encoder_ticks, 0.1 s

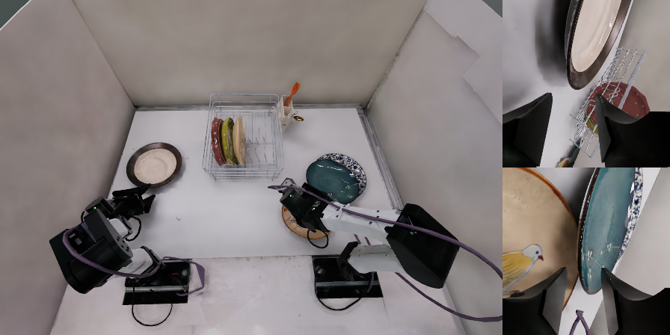R joints 47 76 27 -18 50 -17, 237 -256 65, 73 -35 -59, 43 -44 79, 39. L joints 41 79 12 29 38 -69, 280 381 56, 87 -5 -49, 50 7 87, 47. Camera -105 8 852, 52 -2 -86, -3 -100 0
2579,2916,2357,1841,2620,1858,39,2519,2949,2183,2373,2477,1263,47

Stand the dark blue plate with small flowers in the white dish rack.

2521,2962,2329,1989,2585,1766,32,2519,2949,2183,2373,2477,1263,47
